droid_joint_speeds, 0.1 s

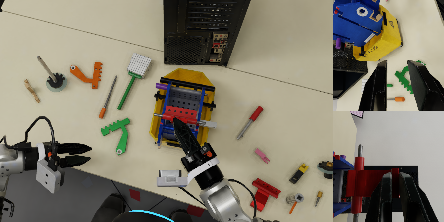R joints -56 -71 47 -59 -13 41 6, 274 10 292, 68 73 5, -7 -1 100, 8. L joints 23 63 30 -9 -29 -47 -70, 185 194 161, 43 -79 -43, -66 4 -75, 24. Camera 81 -28 942, 31 10 -95, 30 -96 0

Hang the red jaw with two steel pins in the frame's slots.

[0.11, -0.01, 0.10, 0.01, -0.10, -0.03, -0.10, 1.00, 0.00, 0.00, 0.00, 0.00, 0.00, 0.00, 0.00, 0.71]
